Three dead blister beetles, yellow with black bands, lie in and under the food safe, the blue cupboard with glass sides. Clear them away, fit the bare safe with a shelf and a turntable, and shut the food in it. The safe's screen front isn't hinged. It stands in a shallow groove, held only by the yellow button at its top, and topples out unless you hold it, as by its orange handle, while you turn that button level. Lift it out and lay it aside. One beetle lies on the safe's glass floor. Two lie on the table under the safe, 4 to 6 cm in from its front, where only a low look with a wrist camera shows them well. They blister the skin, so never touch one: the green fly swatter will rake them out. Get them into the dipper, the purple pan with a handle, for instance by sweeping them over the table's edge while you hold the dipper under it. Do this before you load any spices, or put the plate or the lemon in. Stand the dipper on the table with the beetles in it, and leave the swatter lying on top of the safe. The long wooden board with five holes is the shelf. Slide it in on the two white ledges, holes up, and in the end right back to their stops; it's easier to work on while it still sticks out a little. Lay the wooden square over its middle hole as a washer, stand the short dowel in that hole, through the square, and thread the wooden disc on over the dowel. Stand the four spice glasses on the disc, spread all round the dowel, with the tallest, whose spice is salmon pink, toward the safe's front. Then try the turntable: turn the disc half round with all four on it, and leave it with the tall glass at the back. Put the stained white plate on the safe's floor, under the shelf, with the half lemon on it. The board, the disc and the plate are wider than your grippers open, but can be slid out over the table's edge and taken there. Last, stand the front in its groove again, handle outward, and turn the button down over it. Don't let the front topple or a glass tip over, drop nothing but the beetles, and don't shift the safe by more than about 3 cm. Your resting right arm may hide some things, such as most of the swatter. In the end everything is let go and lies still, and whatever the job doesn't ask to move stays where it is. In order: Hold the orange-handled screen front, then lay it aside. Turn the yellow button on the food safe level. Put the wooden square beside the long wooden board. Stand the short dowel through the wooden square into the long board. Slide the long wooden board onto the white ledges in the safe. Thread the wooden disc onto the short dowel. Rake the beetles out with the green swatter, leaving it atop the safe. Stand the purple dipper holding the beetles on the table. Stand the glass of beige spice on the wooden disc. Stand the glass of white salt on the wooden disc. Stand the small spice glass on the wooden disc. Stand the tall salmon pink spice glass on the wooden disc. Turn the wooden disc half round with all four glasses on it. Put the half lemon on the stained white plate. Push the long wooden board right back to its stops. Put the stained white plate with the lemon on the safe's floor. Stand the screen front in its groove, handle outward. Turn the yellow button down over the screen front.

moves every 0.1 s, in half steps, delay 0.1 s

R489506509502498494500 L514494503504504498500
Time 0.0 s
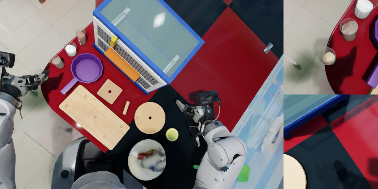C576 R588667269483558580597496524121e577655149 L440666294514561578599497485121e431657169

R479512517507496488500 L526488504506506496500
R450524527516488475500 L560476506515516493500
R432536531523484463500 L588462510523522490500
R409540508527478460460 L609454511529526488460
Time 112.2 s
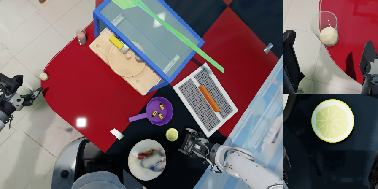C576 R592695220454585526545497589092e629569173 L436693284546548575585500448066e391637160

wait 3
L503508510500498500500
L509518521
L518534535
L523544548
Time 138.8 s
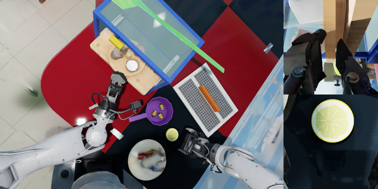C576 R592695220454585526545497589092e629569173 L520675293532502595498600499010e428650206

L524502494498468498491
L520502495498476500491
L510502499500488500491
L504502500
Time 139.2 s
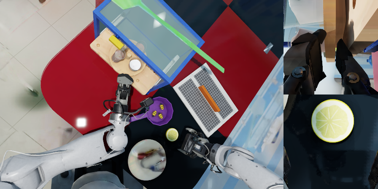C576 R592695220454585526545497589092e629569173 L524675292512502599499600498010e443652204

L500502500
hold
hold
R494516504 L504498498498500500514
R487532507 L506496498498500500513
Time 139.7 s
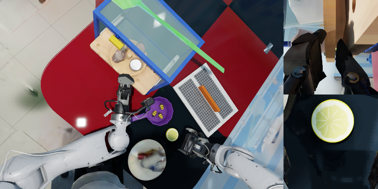C576 R592696221454585526545497589092e630571174 L524675292512502599499600498011e443652203

R475556514 L501496484500506500511
R467574520 L490500471500512500500
R467562516 L467512482500536500500
R473542510 L452518499500560500500
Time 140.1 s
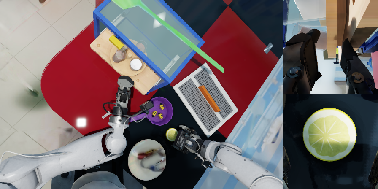C576 R587708224454585526546497589092e632581176 L524675287526502597500600498021e434651204

R487520507500500500460 L436524522502564502479
R496506504500500500460 L446520532502562502479
R500500502500500500468 L470516534502542502489
R502500500500500500485 L486514535504524502500
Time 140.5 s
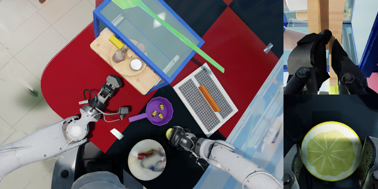C576 R585710224454585526545497589064e633586177 L516680291560503580499600498000e413644208

R502500500500500500486 L507504517502512500500
R500500500500500500486 L501500508
L504496500
L504496500
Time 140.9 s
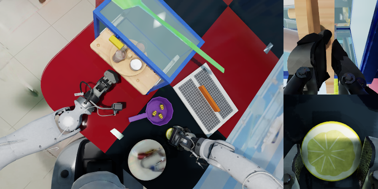C576 R585710224454585526546497589064e633586177 L516682294566502575498600499000e412642211

L504496500
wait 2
L504498504
L507498509
L507498509
L507498511
L507498513
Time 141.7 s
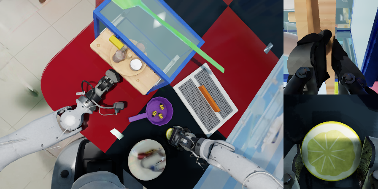C576 R585710224454585526546497589063e633586177 L518682295566502575498600499000e414642212

L509496513
L509496513
L509496513
L509496513
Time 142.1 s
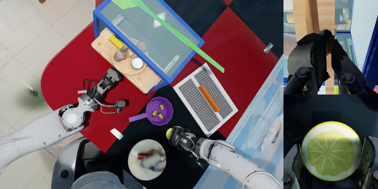C576 R585710224454585526546497589063e633586177 L519682297566502575498600499000e416642213

L509496515
L509496515
L507496515
L507496513
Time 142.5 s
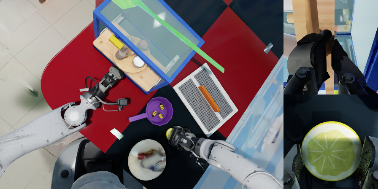C576 R585710224454585526546497589063e633586177 L521682298566503575498600499000e417643214

L509496515
L509496515
L500500500
L500500500
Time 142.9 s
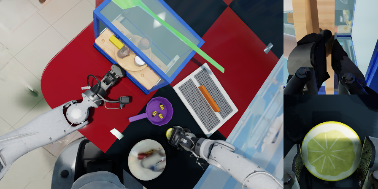C576 R585710224454585526546497589063e633586177 L522682300566502575498600499000e419643215

hold
hold
hold
L504498504
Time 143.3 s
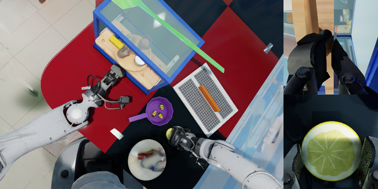C576 R585710224454585526546497589063e633586177 L522682300566502575498600499000e420643215

L507498509
L507498509
L507496511
L507496513
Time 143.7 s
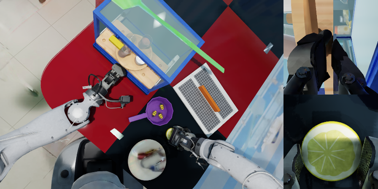C576 R585710224454585526546497589063e633586177 L524682301566502575498600499000e421643216

L507496513
L507496513
L509496515
L509496513
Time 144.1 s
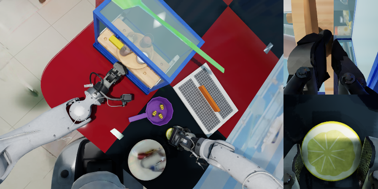C576 R585710224454585526546497589063e633586177 L525682303566502575498600499000e423643216

L509496513
L509496513
L507496513
L507496513
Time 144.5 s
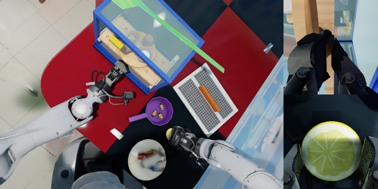C576 R585710224454585526546497589063e633586177 L527682305566502575498600499000e426643218

L507496513
L507496513
L509496513
L509496513
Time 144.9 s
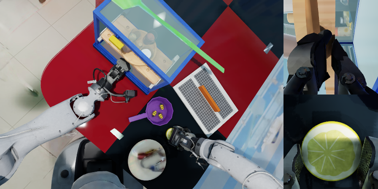C576 R585710224454585526546497589063e633586177 L528681307566502575498600499000e427643218

L509496511
L507496511
L507496511
L505496510
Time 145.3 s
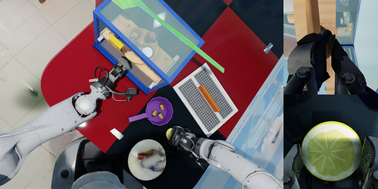C576 R585710224454585526546497589063e633586177 L530681309566502575498600499000e430642219

L507496509
L506496506
L500500500
L500500500
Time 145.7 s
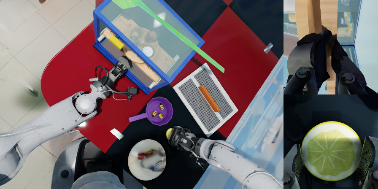C576 R585710224454585526546497589063e633586177 L530681309566502575498600499000e430642219

hold
hold
hold
hold
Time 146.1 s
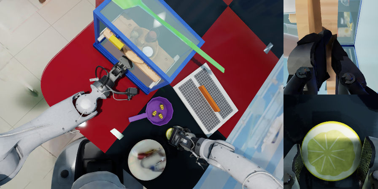C576 R585710224454585526546497589063e633585177 L530681309566502575498600499000e429642219

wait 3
R500486500 L489500487
R500470500 L478500476
R489448481502504504490 L457502449496500500500
R475436462503508508490 L443502426492500497500
R445450430501516512490 L469506428471494490500
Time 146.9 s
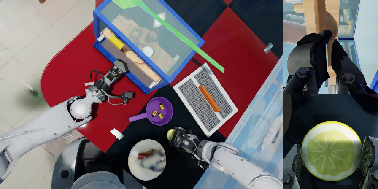C576 R583703223453583528547497588063e632580176 L524680303566503575499600498000e422643216

R424468411501520514490 L502508440449490483500
R400492401496520506490 L524490445444488474500
R392510406492520493490 L515490453442486474500
R389520420490518493490 L511492453442486472540
